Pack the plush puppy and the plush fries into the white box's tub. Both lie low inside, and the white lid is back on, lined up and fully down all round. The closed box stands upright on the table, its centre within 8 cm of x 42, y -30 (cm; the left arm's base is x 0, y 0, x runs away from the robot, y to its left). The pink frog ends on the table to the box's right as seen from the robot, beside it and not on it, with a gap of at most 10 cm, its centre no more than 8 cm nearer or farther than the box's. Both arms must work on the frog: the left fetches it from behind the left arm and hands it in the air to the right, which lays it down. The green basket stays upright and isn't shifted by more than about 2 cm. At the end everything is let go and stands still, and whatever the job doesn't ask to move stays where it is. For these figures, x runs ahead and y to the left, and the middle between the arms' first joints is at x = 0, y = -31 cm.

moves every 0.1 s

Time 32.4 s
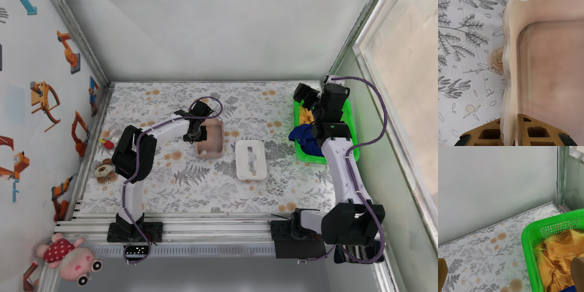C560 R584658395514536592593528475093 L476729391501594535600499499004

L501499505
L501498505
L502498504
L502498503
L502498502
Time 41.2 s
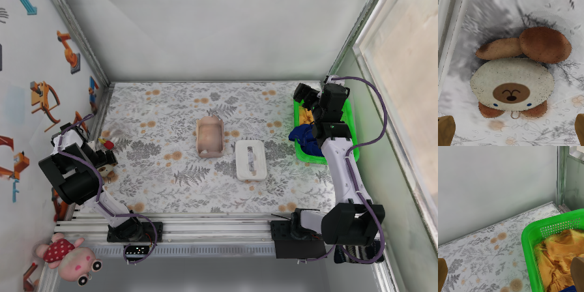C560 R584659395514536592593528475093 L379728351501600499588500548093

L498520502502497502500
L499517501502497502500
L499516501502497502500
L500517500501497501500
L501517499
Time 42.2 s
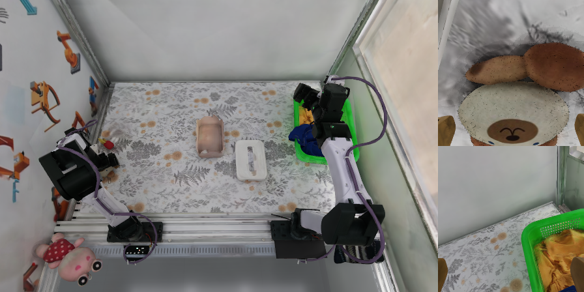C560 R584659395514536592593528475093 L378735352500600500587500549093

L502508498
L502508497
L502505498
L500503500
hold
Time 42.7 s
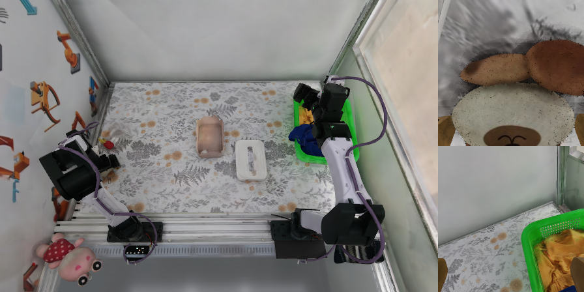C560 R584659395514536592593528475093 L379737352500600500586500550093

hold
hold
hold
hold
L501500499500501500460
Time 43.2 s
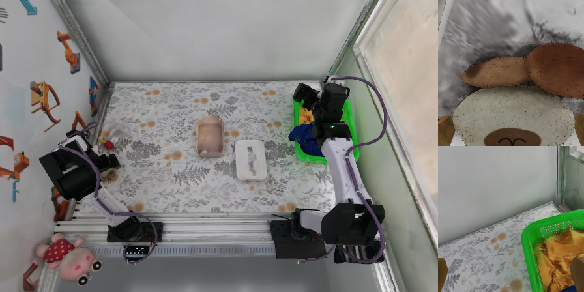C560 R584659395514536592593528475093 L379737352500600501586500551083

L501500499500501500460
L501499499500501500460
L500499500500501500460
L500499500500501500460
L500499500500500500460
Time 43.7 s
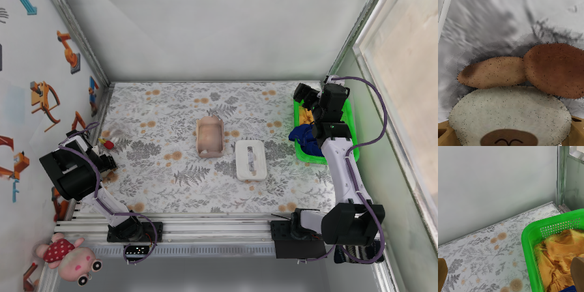C560 R584659395514536592593528475093 L379738352500600501586500551066

R492510492497498499477 L508489503500498500490
R485520483493496498477 L516479505500497500490
R479530475490495497488 L523470507501495500490
R477533470489494496500 L528460509502494500490
R479534468488495495500 L527454511503491500490
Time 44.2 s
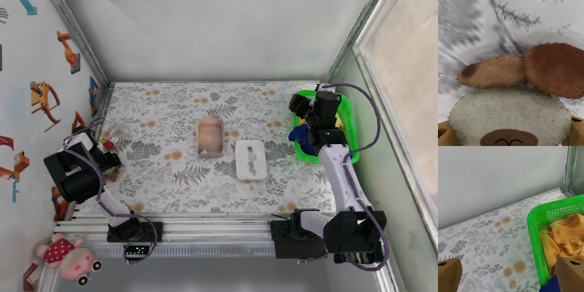C560 R577666389508543590594526480071 L386733353500600500585500553066

R480535468488496494500 L527451512503490500490
R487529475490497494500 L520461509502491500490
R488530475489498494500 L524464507501491499490
R488531474489498494500 L529465507501490499490
R484535469488496494500 L535461511502489499490
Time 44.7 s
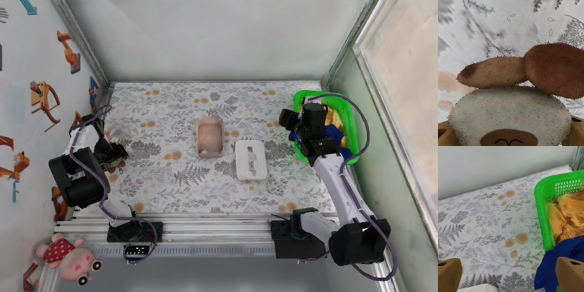C560 R568676381503552585597520485071 L396722357501600501581499559066

R490529474490498495500 L527465510503491500490
R491529474490499495500 L528468509503489500490
R489531473489499494500 L531472509502488500490
R485536469488497494500 L539471511503488500490
R491530474490499495500 L529473510504490500490
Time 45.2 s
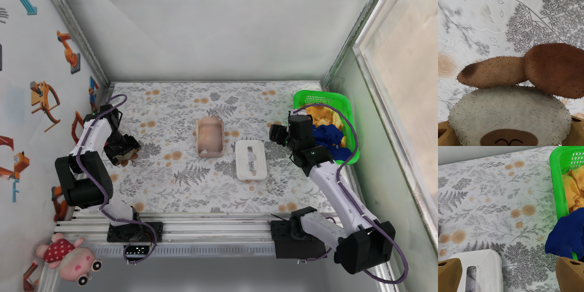C560 R560686372499562579599513492071 L410716362502600502576497565066

R493530474490500496500 L529476510504488500490
R492530473489501496500 L532479511503488500490
R488535469488499495500 L539479514504488500490
R493529473490501495500 L531482512503490500490
R495530473490501495500 L529486512503488500490
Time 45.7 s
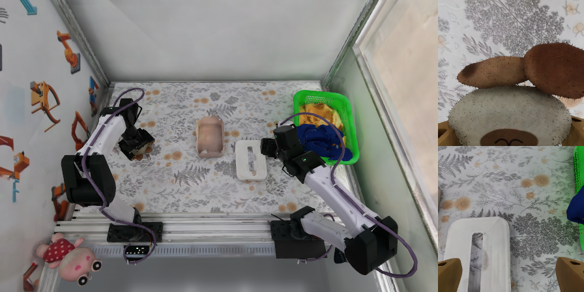C560 R552696364496570571600509497071 L424712366503600506570494571066

R494530472490501495500 L531490513502487500490
R490535469489500494500 L539492515501487500490
R496529474490501495500 L531493513501490500490
R497530475490502494500 L529493514501489500490
R497532475489502493500 L531492515502488500490
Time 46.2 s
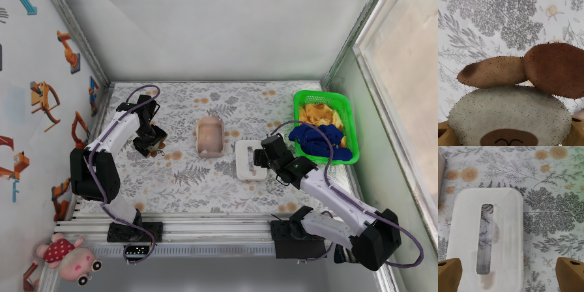C560 R545704355493576564600507502071 L437711370504600506562493578066

R492538471488500492500 L539492518502488500490
R498532476490501493500 L531493514502490500490
R508524484493504494500 L530494515502489501490
R515518492495507494500 L531494516502488501490
R516518494496507494500 L538493519503488501490
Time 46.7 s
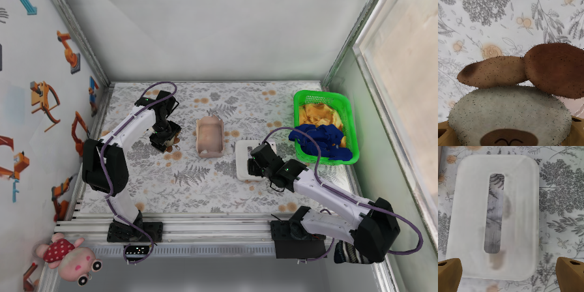C560 R541711350493581558600505504071 L452710375505600508555491583066

R516517495496506494500 L530494514502490502490
R515514495497505494500 L528494513502489502490
R512509496498504495500 L528494515502488502490
R512508497499504495500 L535494517502488503490
R512508497499504495500 L528495512501490503490
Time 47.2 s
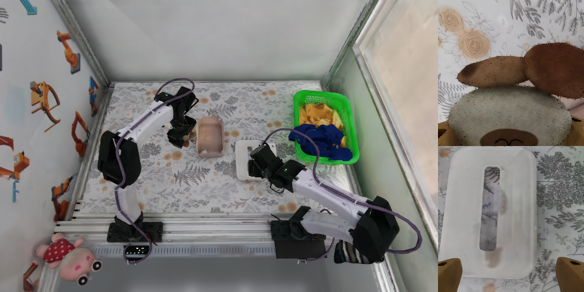C560 R542713349495582556600504503071 L468710380507599510546488588066

R512508497499504495500 L527496511501490503490
R510507497499503496500 L527496511501489503490
R507504498499502497500 L532496513501489503490
R505503498499501498500 L527497510501491503490
R504502498 L521497507501491504490
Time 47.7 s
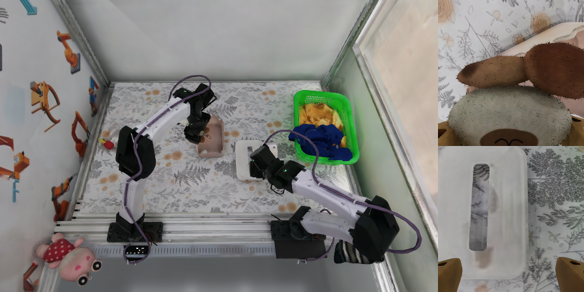C560 R544714349499582557600501500071 L482710384507599512538486591066

R503502498 L514497506500491504490
R502501498 L513496507501492504490
L511498505501494504490
L509499503500495505490
L507499503500496504490
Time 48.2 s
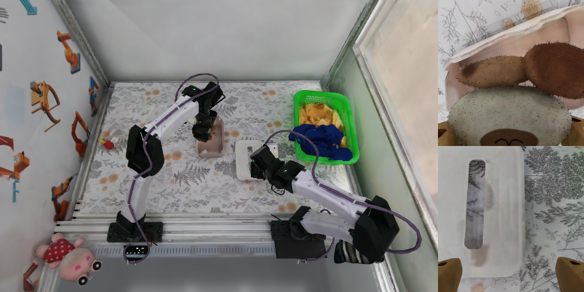C560 R545715348500583556600500500071 L488709387507599513532486594066

L505499503500496504490
L504499502500496504490
L505498502501497504490
L505499502501497504490
L502499500501498504490
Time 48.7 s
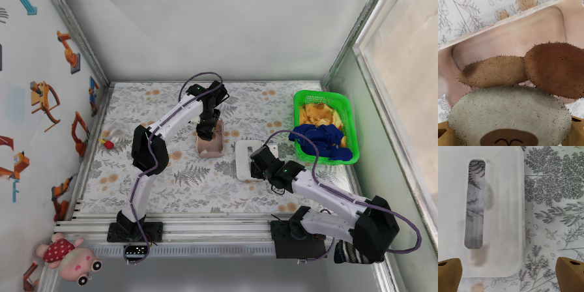C560 R545715348500583556600500500071 L491709388507599513529486595066

L499500500500498505490
L497499501500498505490
L498499501501499504490
L497500500501499504490
L497500500501499504490
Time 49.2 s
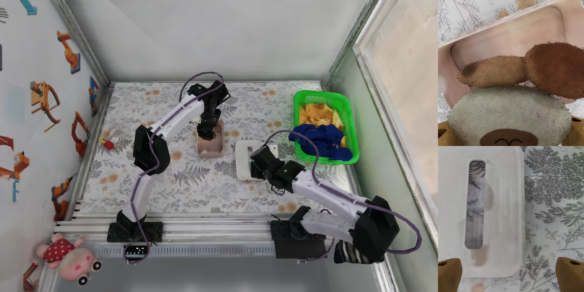C560 R545715348500583556600500500071 L492709388505599513528486595066

L497500499500499504490
hold
hold
hold
hold
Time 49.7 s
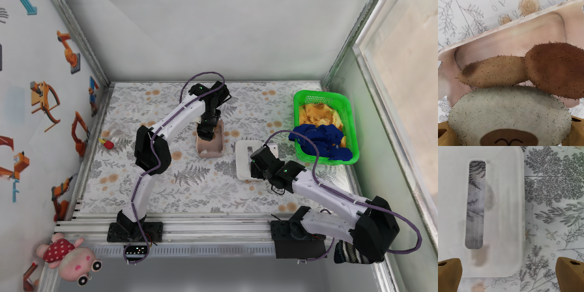C560 R545715348500583556600500500071 L491709388502599513528487595066

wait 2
L501510501
L501521500499500500490
L500533501497500500490
L500540502495500500490
L502542505495499499490
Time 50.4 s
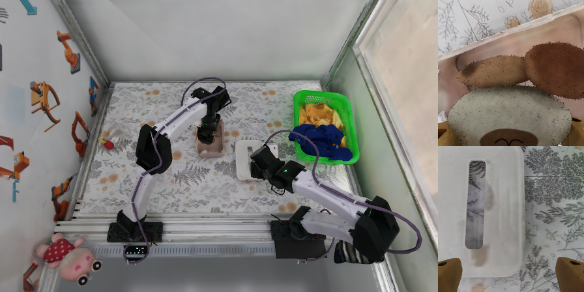C560 R545715348500583556600500500071 L490717387499600509528491596066

L501541506495499499490
L501532503496500498490
L500527503497500497490
L500523503497499497490
L500522503497500497490
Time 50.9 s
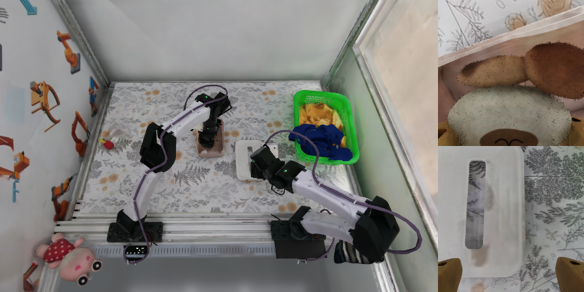C560 R545715348500583556600500500071 L491726388497600505528496596066

L500521502497500497490
L500518501498500497490
L500517501498500497490
L499517501499500497490
L499518501499500497490
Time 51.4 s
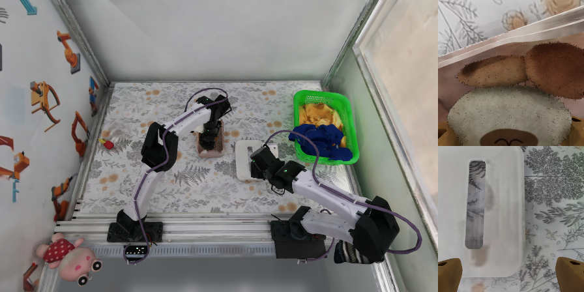C560 R545715348500583556600500500071 L491731388497600505528496596066

L499518500498500498490
L500514502499500497490
L500512502499500497490
L499510501499500497490
L498509500498500497490
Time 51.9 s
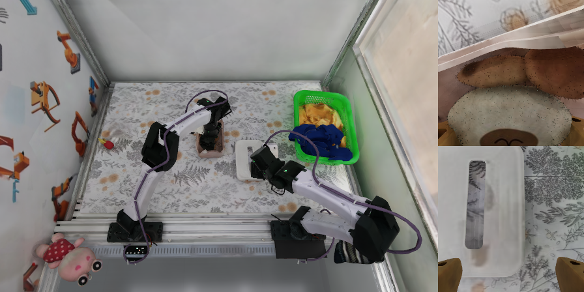C560 R545715348500583556600500500071 L491733388498600505528496596066

L498509499498500498490
L498508500498500498490
L498508499
L498507500
L499505500
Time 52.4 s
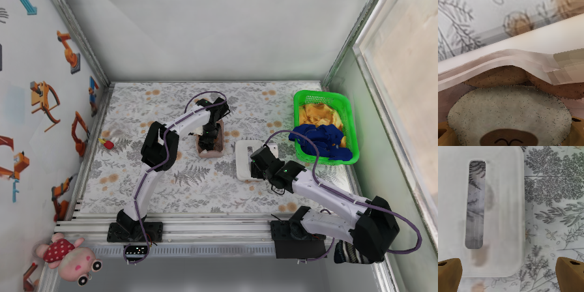C560 R545715348500583556600500500071 L490735388499600503527497596066

L501502500
hold
hold
hold
hold
hold
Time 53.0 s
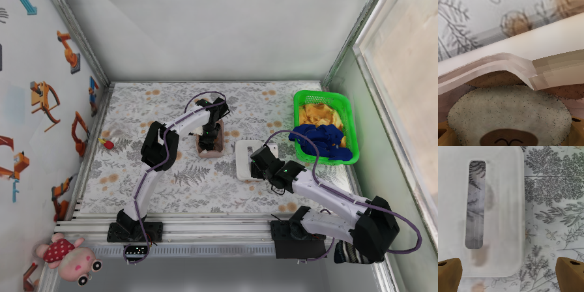C560 R545715348500583556600500500071 L490735388499600503527497596066

L500500500500500500514
L500500500500500500512
L500499500500500500510
hold
hold
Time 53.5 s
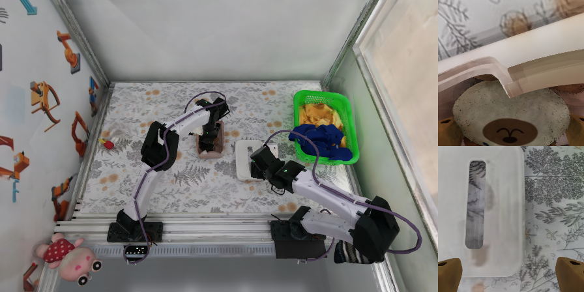C560 R545715348500583556600500500071 L491735388500600503527497596077

hold
L500485500501500500500
L501470500503500499500
L502461501504500499500
L502447502506500498500
L503435503508500498500
L503427502509501498500
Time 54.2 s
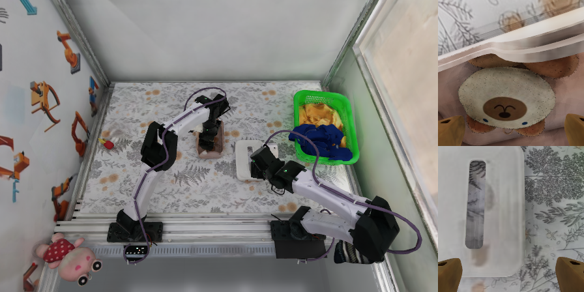C560 R545715348500583556600500500071 L491729389500600504528496596077

L502433500508500498500
L487438498508501499489
L472445496506502500489
L464450496505503500494
L455461497504504501500
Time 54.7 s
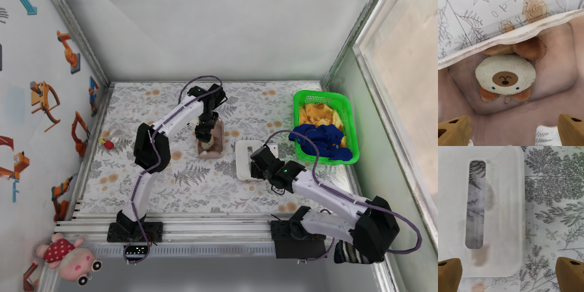C560 R545715348500583556600500500071 L487715389503600509530491595066

L450472498503504501500
L450479497503505501500
L465480500504505500500
L469479504506506498500
L467478505507506497500
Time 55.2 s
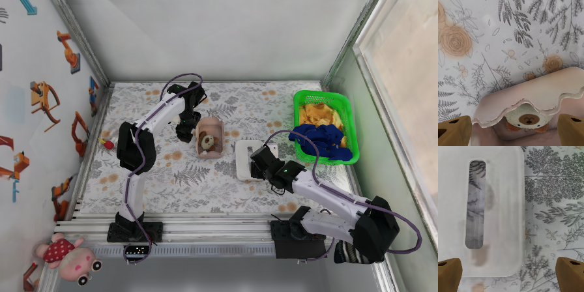C560 R545715348500583556600500500071 L469714387499600504533497594066

L461480503506507497500
L468478505507505497500
L469478506507506497500
L468480504507507498500
L463481502506507498500
